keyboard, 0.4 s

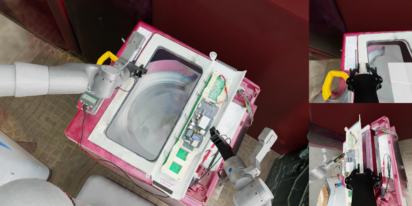R 184 1024 233, -22 58 78, 62 71 -35, 14. L -70 1117 503, 30 77 56, 87 1 -49, 25. Camera 1134, -1 95 31, 100 1 0

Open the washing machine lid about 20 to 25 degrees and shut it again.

R> x14 L> d1 r1 w1 z17
